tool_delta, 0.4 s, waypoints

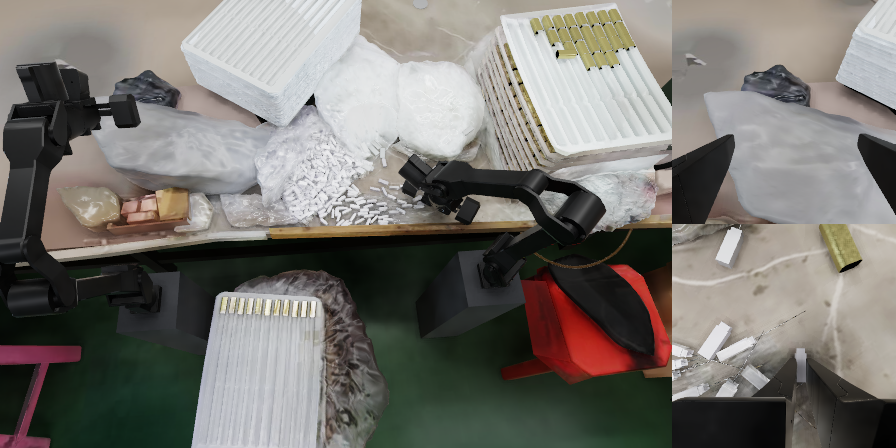R 263 974 467, 21 92 34, 86 -1 -51, 5. L -493 701 557, -6 65 76, 100 1 8, 86. Camera 989, -1 92 38, 100 1 0

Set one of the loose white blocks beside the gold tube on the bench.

R520508481500500501496 L500500500500500500500
